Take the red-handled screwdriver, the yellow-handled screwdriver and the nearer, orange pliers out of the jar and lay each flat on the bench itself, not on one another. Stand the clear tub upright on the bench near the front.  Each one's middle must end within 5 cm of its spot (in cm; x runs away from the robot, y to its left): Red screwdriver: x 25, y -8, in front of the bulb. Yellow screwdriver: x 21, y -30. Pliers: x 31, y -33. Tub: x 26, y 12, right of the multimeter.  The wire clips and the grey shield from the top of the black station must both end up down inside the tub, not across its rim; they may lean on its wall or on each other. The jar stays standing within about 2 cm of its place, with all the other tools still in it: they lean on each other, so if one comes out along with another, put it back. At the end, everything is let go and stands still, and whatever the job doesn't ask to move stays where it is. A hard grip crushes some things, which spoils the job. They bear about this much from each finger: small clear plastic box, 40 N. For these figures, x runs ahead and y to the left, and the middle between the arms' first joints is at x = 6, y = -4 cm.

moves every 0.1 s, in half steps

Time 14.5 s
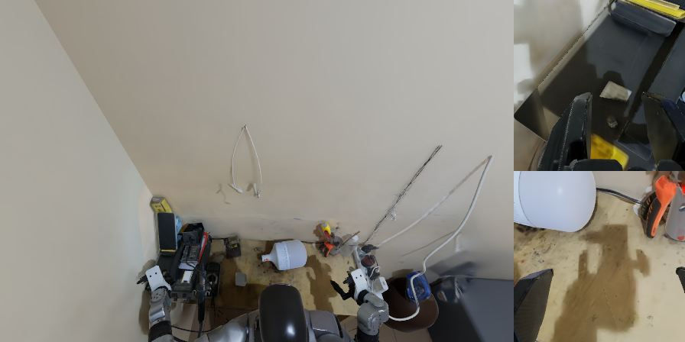C547 R583733324465561572592506539081e586729263 L403732325463561570589500546031e441693256

hold
hold
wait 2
Le498530495
Le495558496
L501512494494500499500e496576500
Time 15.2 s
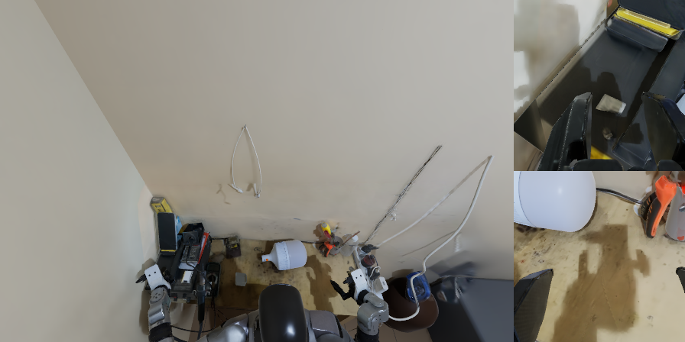C547 R583733324465561572592506539081e586729263 L403730326463558573589498546031e441698255

L500520487489500499500e497560505
L502518487489500499500
L501516489491498500500
L502508496
hold
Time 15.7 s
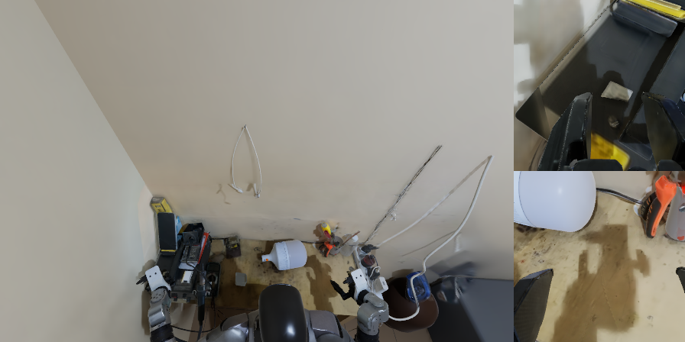C547 R583733324465561572592506539081e586729263 L402732324463561570588500547031e440704255

hold
hold
hold
hold
L500502504500506500500
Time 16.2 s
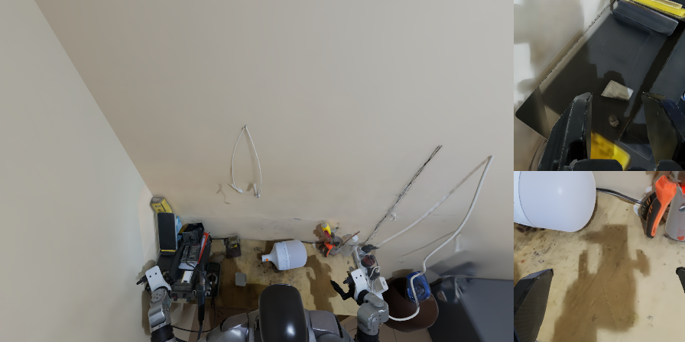C547 R583733324465561572592506539081e586729263 L402733324463561570588501547031e440705256

L499504506500510500500
L496510509500518500488
L496514514500526500488
L496518514500532500483
L494520513500534500489
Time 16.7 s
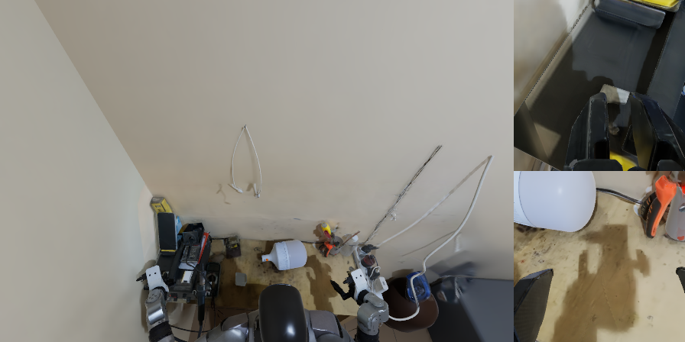C547 R583733324465561572592506539081e586729263 L402735327476562575595500531012e440704258

L495520511500528500493
L496520509500522500500
L497522507500512500500
L497524505
L498524504
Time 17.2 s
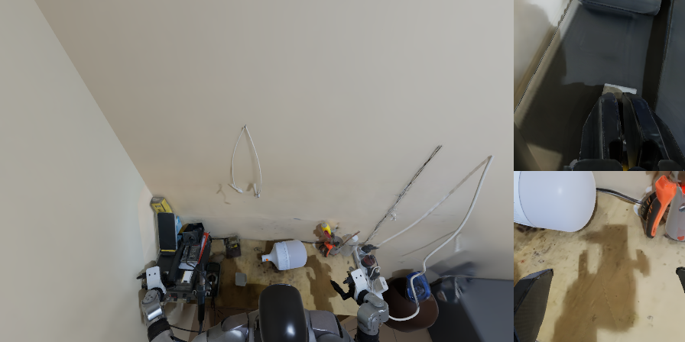C547 R583733324465561572592506539081e586729263 L401740329485561578598500519005e439704261

L500524504
L499522497
L500522491493498497500
L500520491491492496500
L499518493491486496500
